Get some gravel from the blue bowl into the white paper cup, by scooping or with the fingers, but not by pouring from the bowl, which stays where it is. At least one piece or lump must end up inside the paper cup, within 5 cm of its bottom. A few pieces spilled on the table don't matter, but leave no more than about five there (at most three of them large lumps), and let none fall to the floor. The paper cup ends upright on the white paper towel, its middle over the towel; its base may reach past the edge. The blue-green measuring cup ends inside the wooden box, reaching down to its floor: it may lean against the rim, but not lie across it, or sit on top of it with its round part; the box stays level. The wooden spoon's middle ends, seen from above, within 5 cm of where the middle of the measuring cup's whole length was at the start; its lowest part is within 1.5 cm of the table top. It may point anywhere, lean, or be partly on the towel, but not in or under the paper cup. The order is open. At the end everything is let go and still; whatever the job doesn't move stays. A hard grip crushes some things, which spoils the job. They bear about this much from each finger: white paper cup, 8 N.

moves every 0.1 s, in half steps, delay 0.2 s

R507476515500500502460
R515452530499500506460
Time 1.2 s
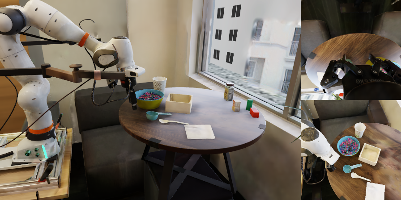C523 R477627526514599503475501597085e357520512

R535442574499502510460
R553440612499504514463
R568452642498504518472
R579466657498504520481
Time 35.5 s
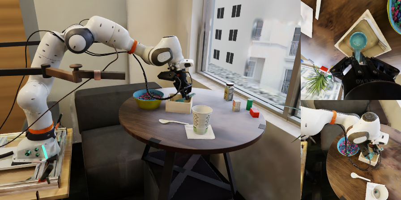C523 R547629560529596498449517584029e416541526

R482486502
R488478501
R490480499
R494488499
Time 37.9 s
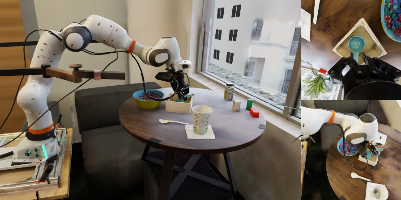C523 R543629560528596500449515585036e414539526

R490470497500506502500
R480442496500510504500
R464428458503528510500
R450424419506546517500
R442446376508556519500
R443472349508558521500
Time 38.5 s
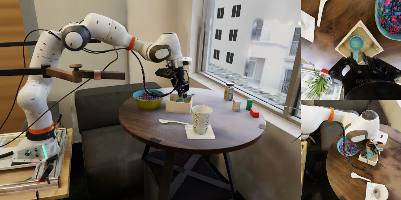C523 R541622556523597499456512589036e412538525

R442494339508558521500
R440508337508558521500
R439518349508560521500
R438522359508562521500
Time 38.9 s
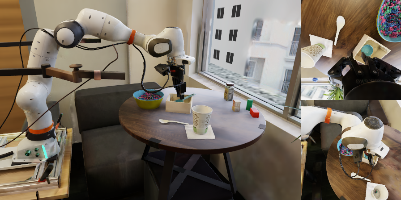C523 R536618532512599498481504598036e410535520

R448534398506552519500
R459546433505542515500
R471538471503528508500
R481526492501518506500
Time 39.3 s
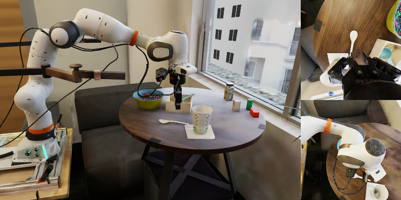C523 R530622513502600500506500600036e410535516

R486514501500512502500
R488506499500510502500
R488504499500508500500
R488502499500508500500
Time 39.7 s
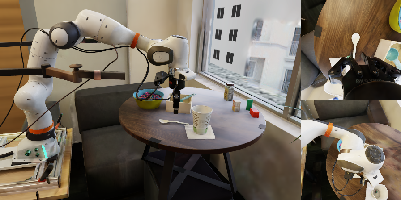C523 R529625512500600500510500599036e410535515

R490502499500506500500
R492500499
R494498499
R494496499
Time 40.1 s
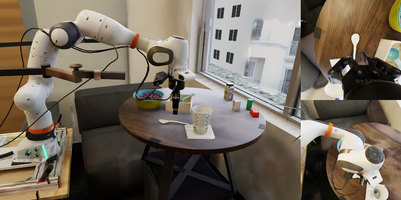C523 R528626512499600500513500599036e410535515

R496496498
hold
hold
hold
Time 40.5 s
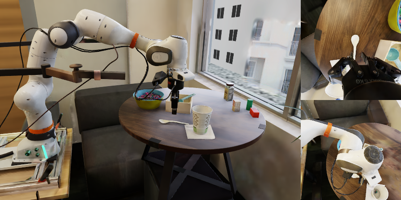C523 R527626512500600501514499599036e409535515

hold
hold
hold
hold
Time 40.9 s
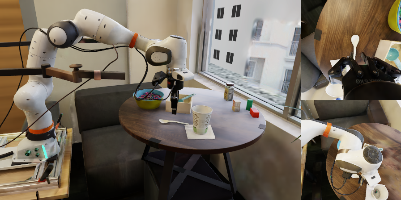C523 R527626512500600501514499599036e409534515

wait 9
R502524500
R500550500
R500568500
R498576502
R500566502
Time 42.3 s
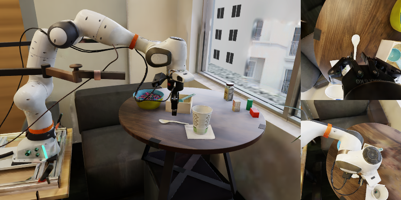C523 R527630512500600500514500599036e410535515

R500552502
R500530502
R500514502
R500504502
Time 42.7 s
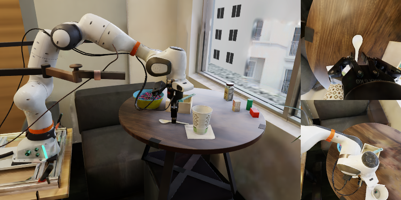C523 R527639512500600500514500599036e412537515

hold
R498502502500500500464
R498502502500500500464
R498502502500500500468
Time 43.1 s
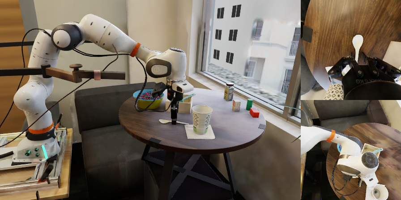C523 R527639512500600500514500599032e412537515

R498502502500500500477
R500500502500500500486
R500500502500500500490
R500500502500500500490
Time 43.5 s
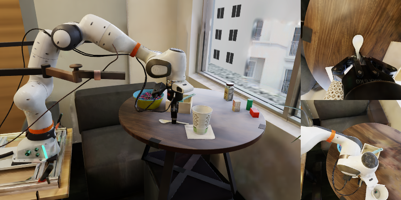C523 R527639512500600500514500599010e412537515

R500500502500500500490
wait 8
R496472500
R494444501
R463432528
R432426555
R402452576
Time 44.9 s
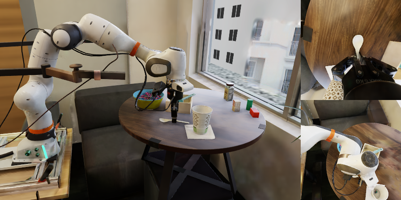C523 R527636513501600500513500599010e410535516

R380480588
R399518564
R428546537
R459552510
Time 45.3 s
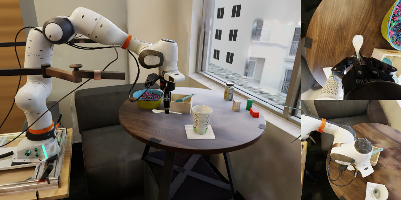C523 R515631526500600501512499599010e402530518

R480548496
R493526493
R501508494
R505500494
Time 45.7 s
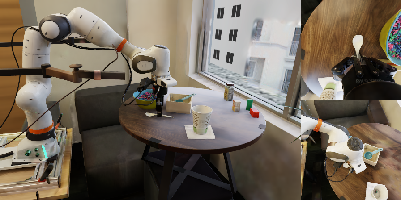C523 R509639528500600501512499599010e399528518

R505498494
R502498496498502500520
R502498498498502500520
R502498500500500500519
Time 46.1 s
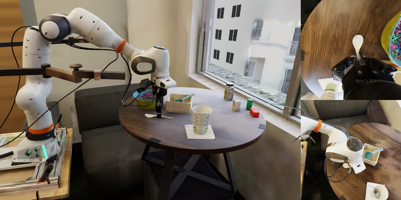C523 R510639527500600500513500599011e399528518

R502498500500500500510
hold
hold
hold
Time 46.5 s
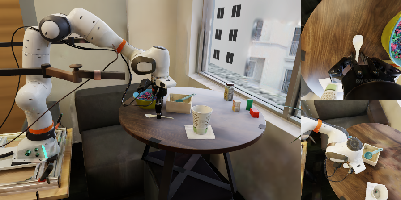C523 R510639527500600500514500599030e399528518

hold
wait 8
R500470500500500502530
R500440500500500502530
R498400500500500502526
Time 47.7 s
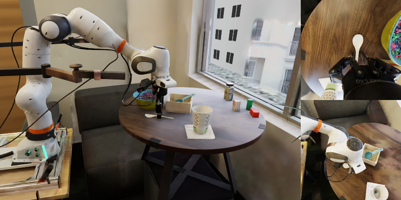C523 R510639527501600500514500599033e398528518

R494370499500500502518
R490376499500500502509
R488392499
R488436499
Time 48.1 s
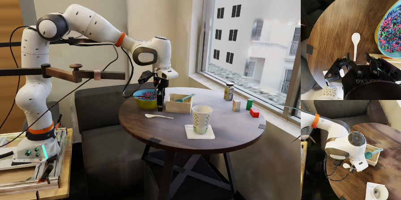C523 R511623527501600500513500599060e395527518

R490472499
R490496499
R492504499
R494502501
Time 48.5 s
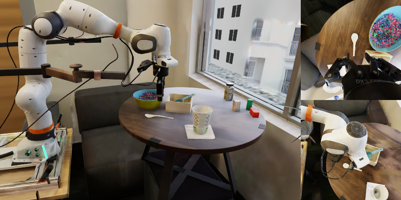C523 R511615527501600500513500599059e392526518

hold
hold
hold
hold
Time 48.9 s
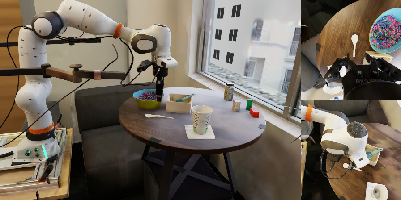C523 R510615527499600500513500599059e392526518

hold
hold
hold
hold
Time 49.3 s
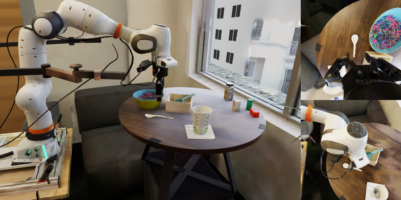C523 R510615527499600500514500599059e392526518

hold
hold
hold
hold
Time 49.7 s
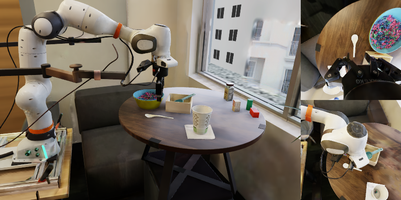C523 R510615527499600500513500599059e392526518

hold
hold
hold
hold
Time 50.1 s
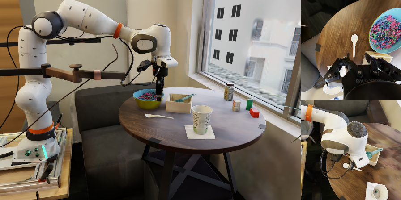C523 R510615527499600500513500599059e392526518

done
